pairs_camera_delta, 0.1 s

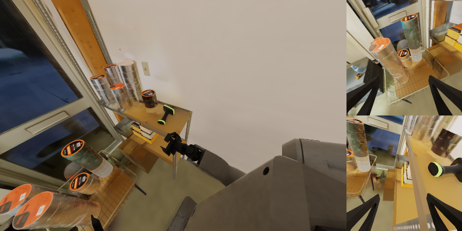R -50 168 638, -73 -12 68, 51 -75 42, 89. L -363 433 366, -71 -12 69, 69 -25 67, 90. Base. Head -51 43. Camera 601, -1 -73 -69

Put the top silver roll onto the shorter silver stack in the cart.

R: grip=-1 | L: position x=+0 y=+0 z=+0 rotation rx=-0.1 ry=+0.0 rz=+0.0 grip=-1 | base forward=+3 left=+3 turn_left=+0.6
